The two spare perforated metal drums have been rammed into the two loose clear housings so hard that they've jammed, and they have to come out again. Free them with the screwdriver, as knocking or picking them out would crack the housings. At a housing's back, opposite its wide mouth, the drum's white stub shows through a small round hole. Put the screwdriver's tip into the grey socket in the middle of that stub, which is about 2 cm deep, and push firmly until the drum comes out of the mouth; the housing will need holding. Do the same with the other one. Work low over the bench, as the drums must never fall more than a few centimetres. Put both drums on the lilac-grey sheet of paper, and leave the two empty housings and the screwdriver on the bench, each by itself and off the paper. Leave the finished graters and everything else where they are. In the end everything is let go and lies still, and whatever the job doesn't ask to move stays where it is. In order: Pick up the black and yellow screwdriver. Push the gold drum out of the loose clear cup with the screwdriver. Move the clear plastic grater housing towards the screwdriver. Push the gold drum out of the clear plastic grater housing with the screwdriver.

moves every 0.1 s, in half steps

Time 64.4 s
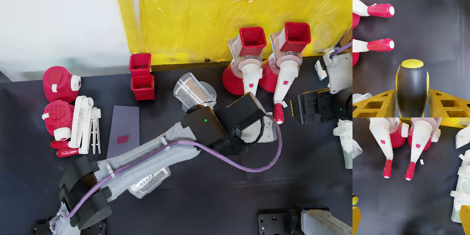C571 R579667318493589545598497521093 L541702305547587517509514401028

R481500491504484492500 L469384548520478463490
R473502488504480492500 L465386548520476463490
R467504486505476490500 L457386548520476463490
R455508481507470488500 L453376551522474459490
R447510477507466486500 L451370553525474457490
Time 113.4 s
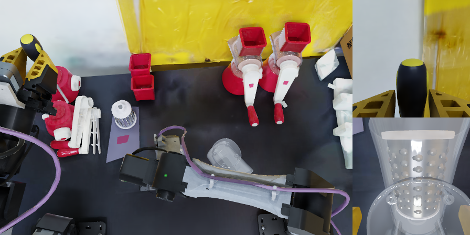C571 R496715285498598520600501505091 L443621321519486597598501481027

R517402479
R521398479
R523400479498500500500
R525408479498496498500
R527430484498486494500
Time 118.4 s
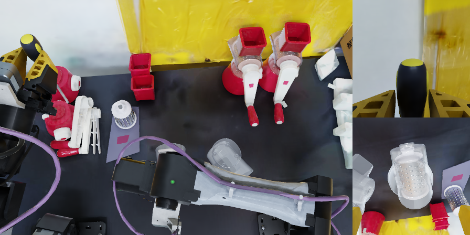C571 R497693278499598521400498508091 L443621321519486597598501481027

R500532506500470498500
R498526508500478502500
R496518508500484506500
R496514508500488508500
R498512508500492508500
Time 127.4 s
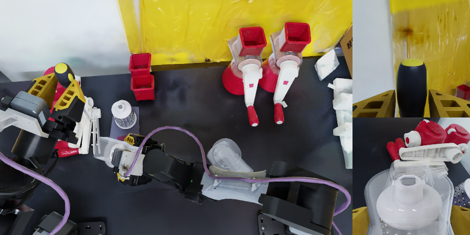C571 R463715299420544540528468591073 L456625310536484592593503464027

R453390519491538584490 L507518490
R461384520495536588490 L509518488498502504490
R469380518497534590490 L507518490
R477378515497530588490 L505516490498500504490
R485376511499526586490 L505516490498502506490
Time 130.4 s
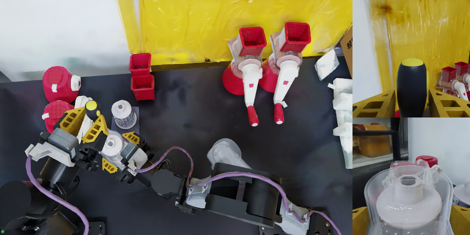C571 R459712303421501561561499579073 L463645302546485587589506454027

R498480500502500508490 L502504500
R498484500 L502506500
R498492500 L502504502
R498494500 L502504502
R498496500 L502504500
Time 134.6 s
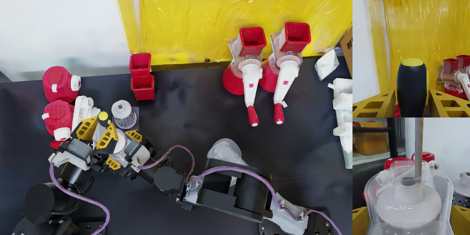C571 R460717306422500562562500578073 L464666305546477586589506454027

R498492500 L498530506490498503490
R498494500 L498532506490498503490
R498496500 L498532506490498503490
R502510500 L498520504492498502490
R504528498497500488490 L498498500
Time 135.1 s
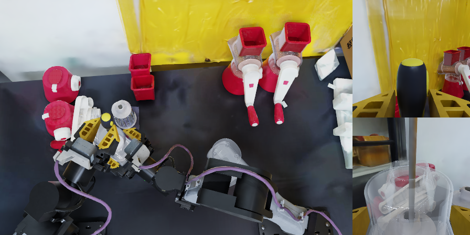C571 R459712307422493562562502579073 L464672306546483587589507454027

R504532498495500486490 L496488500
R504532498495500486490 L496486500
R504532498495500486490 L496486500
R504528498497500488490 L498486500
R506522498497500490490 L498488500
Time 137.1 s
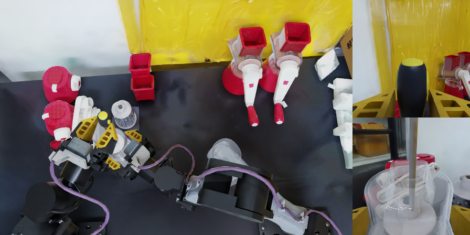C571 R460716306421499562562500579073 L463666305545480587589505455027

R500432500 L502418502
R500420500 L504406502
R500420500 L504410504492502506490
R500432502496500494490 L506420506489500509490
R498440502496500492490 L508426508487502509490
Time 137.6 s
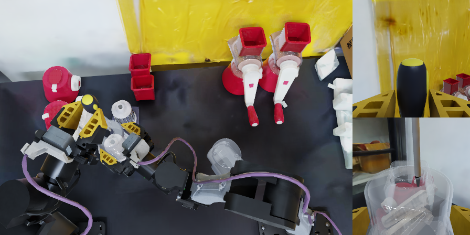C571 R460697306422495562562501579073 L463640304545475586589504455027

R498442502497500490490 L508428508487502509490
R494436504496500492490 L508428508487502509490
R505440512495500488490 L508436506487500509490
R517442521493500486490 L508444508487500511490
R517456521493500488490 L508476508485500511490
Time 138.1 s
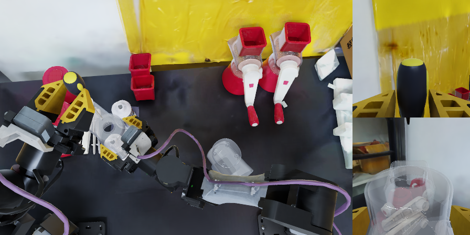C571 R464686307421501562562499579073 L462617304544474586589504455027

R534480532489500479490 L513510513481500513490
R546502535486498471490 L517538515477502515490
R550512535484498469490 L519544515477502515490
R562518536482496465490 L527566518473500516490
R566530532480494461490 L533586516467500516490
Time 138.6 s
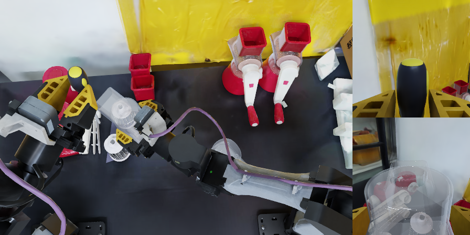C571 R473682314423512563563496578073 L464618305546483587589505454027

R558538527480494459490 L531590516467500516490
R562538528478494459490 L529602520463498518490
R563534526478492459490 L529612520461496520490
R561520526480492463490 L531614518463498520490
R564502528480494465490 L531620518461496520490
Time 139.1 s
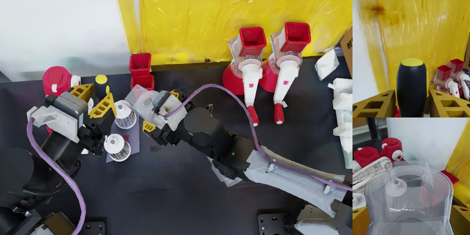C571 R489690322430541559560490579073 L470632307547504588588504453027

R567494524480494467490 L529626518459496522490
R567494520482494469490 L531626516461496522490
R575500514480496467490 L529630514459498524490
R580506509478496465490 L529630512459498522490
R582504507476496467490 L527628512461498522490
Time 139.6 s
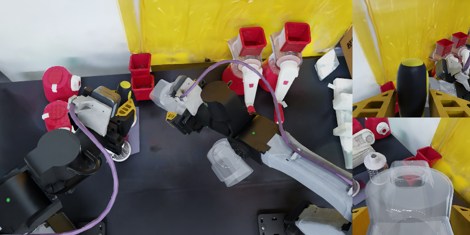C571 R502691328439558554559487580073 L476646310545525586588503452027

R586504501474496468490 L528626508461498522490
R591502493474498468490 L526626506461498522490
R589504485474498468490 L524624503461498522490
R590504475472498468490 L524624503461496522490
R592504469470498470490 L524624501461498522490
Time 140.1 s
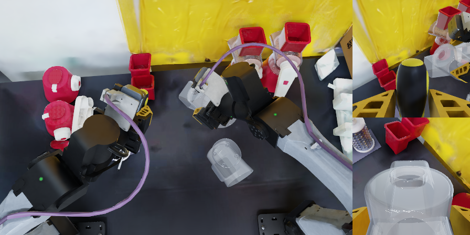C571 R521693330454576546558487580073 L483665313541548578588503453027

R592506463470500470490 L524622499461498522490
R591506453468500470490 L522618497461500522490
R589506445468500470490 L524614493461500520490
R588506441468500470490 L525608491461502518490
R588508435468502470490 L527604492461502516490
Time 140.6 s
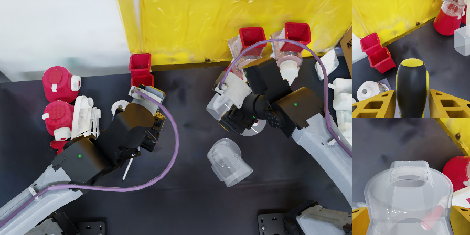C571 R537696325469589534558490581073 L487684315532567567589504454027

R588508429468502468490 L527598492461502516490
R588508427468502466490 L527594492463502516490
R591510423468504464490 L527594492461502516490
R591514419466504464490 L525598489461502516490
R591516417466504462490 L523598487459500518490
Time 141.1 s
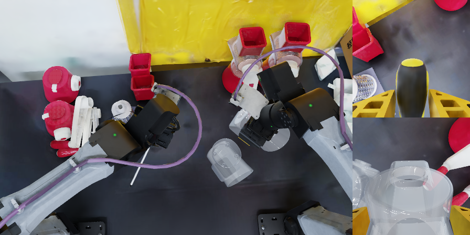C571 R550698315483596522558492581073 L494699317525581553588503453027

R593524415462504460490 L519600485459500518490
R597534410460504458490 L517602485457500520490
R595540409458504457490 L515598483459500520490
R599544410454506457490 L513602481457500520490
R599544416454506457490 L509604479457500520490
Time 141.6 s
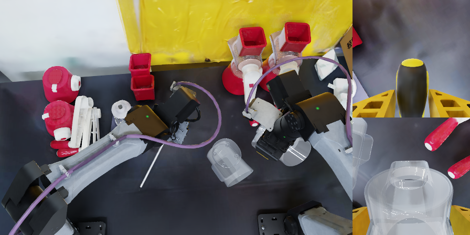C571 R562703307498599511559492581073 L500713319519590539588502453027

R591540425458504461490 L503594476461500518490
R578548430460502466490 L496594474465500516490
R566552438462500472490 L488590473469498514490
R553542447465500476490 L483574475475498513490
R538542462473500482490 L483568479481498509490
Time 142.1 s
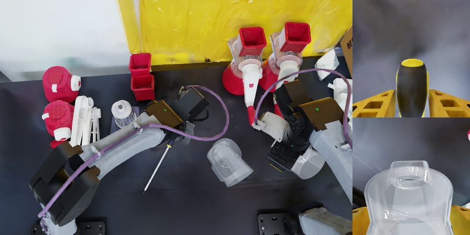C571 R573712300512599497560495580073 L503728318513596526588501452027

R526540473479500485490 L485560481486498507490
R522544473481500487490 L485560481486498505490
R520536473481500487490 L479566477486498507490
R518530473481500489490 L476568473483498509490
R518528473481500489490 L474564472483498509490
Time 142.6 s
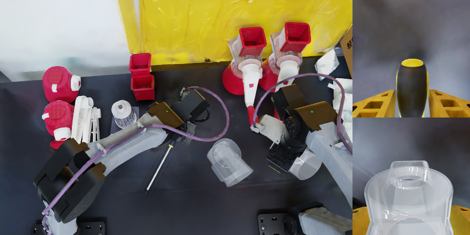C571 R574718300513599498560494580073 L504732319514595526588500452027

R520528471479500489490 L475562475483498509490
R520528469479500487490 L474562472483498509490
R520524469479500487490 L474560472483498509490
R520522467479502487490 L472560472483498511490
R520520467479502489490 L472556472483498509490
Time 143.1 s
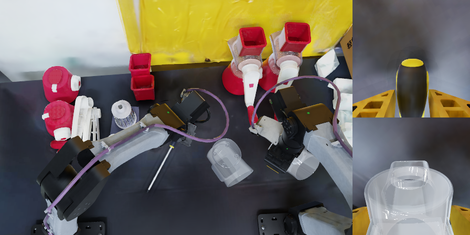C571 R574721301513599498560494580073 L505735319514595526588500452027

R520516465479502489490 L472552472483498509490
R520516467479502489490 L470548470483498509490
R520516465479502489490 L472546470483498511490
R520516465479500489490 L470546470483498511490
R520516465479502489490 L470546470483500511490
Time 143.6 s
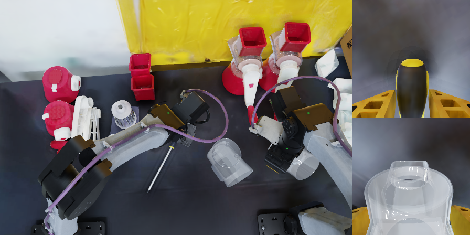C571 R574721301513599498560494580073 L504737319513596525588500453027

R520516465479502489490 L472540472485500509490
R520516467479502489490 L481526481490500507490
R520516467479500489490 L491510489494500504490
R518516467479500489521 L491510489496500504520
R518516467479500489521 L491510489496500504520
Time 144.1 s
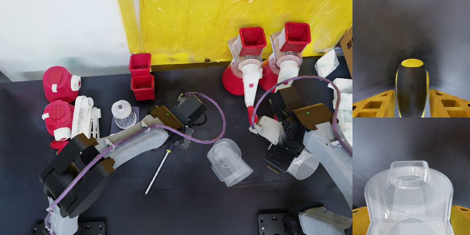C571 R574722300514599496560495580082 L502740317511597522588500453037

R518514467481502489519 L491508489496500504518
R513500477488502493500 L496502496
R509492484492500496500 L500496500
R507492484492500496500 L500494500
R503494488494500498500 L500494500
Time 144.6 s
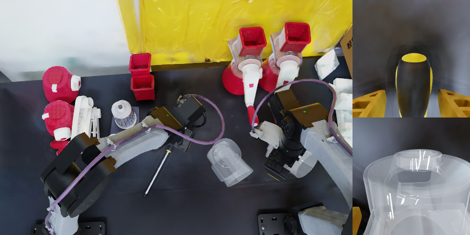C571 R576724298518598490560497580092 L501741316511597520588500453046

R500494494 L500494502
R498496498 L502494502
R496496502 L502494502
R496496504 L504494504
R496498506 L504494504
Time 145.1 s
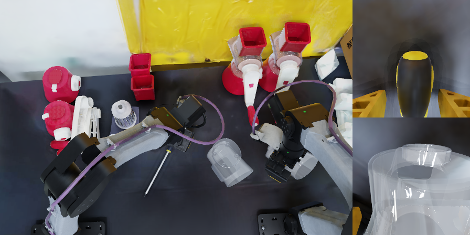C571 R577724296519597488560499580092 L501741316510598520588500453046

R496498506 L504494504
R496498506 L504494504
R496498506 L504494504
R498498506 L504494504
R498498504 L504494502
L504494502
L504494502
L504494502
R500496502 L504490502
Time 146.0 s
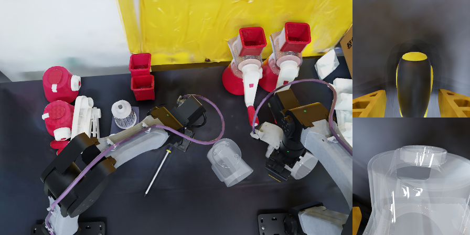C571 R577724297518598489560498580092 L501741316510598520588500453046

R500492506 L502488500
R500474506504500500500 L498476496
R498460506506500500500 L496466494
R496442496512500501500 L496454492
R493428488520500503500 L498442492
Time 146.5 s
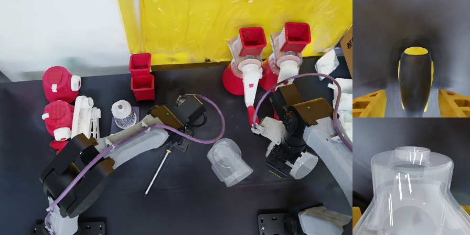C571 R576718299517598493560495580092 L501739315509598518588501453046

R491416479524500503500 L498434492
R491412477526502504500 L496436492
R493414476524504501500 L496438492
R493416476524504499500 L497442490
R497416478528504500500 L496442492
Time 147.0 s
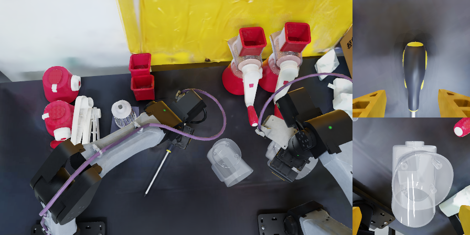C571 R573702296513599508559485579092 L500731315510598519589500454046

R501416482532506502500 L496440492
R507418488538506504500 L498440492
R508420494542506504500 L496442492
R508436500536506504500 L496450492
R508452504530506504500 L496460492
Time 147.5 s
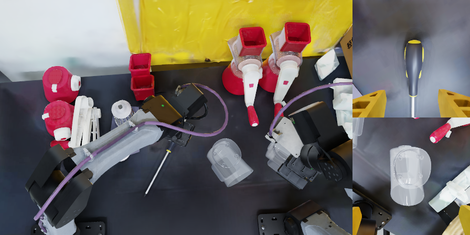C571 R572686293509595529560472575092 L500722315510598519589500454046

R506472508520506501500 L496470492
R503484510514506501500 L498478492
R503488510512504501500 L498480494
R503490512512504501500 L502480496
R501490512512504501500 L502480496
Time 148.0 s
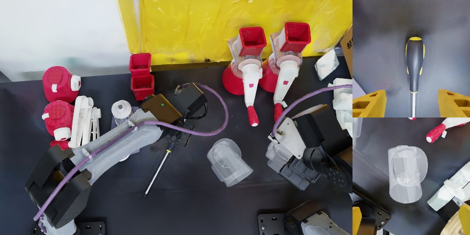C571 R572684293509594532561469573092 L500721314509598518589501454046

R501490512512504501500 L502478496
R501490510512502501500 L502480498
R502492508508502500500 L502488498
R498494508506500500500
R496498508
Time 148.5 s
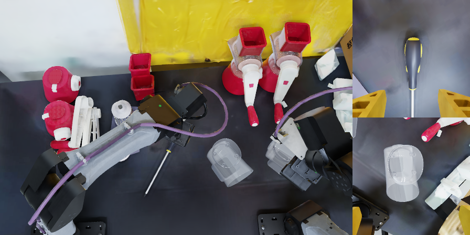C571 R573682293511593535562466571092 L500718314511597520588500453046

R496498508
R496500508
R496500508
R498500506
hold
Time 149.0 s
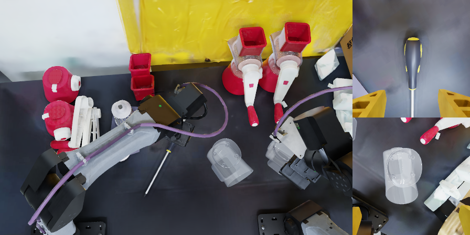C571 R573682294510593536562466571092 L500718314511597520588500453046

hold
hold
hold
hold
hold
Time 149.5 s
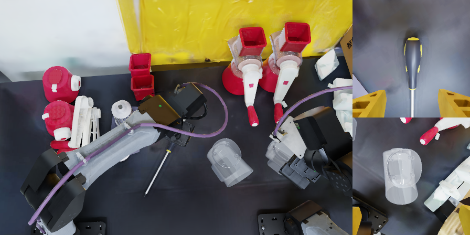C571 R573682294510593537562466571092 L500718314511597520588500453046

hold
hold
hold
hold
hold
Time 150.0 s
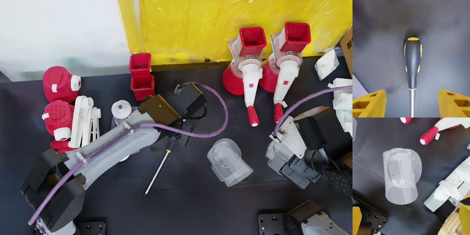C571 R573682294510593537562466571092 L500718314511597520588500453046

hold
hold
hold
hold
hold
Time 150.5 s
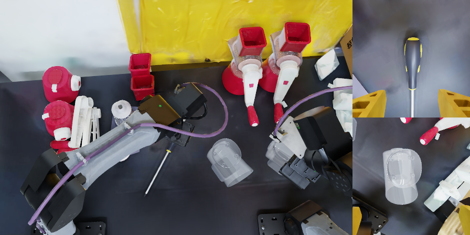C571 R573682294510593537562466571092 L500718314511597520588500453046

done
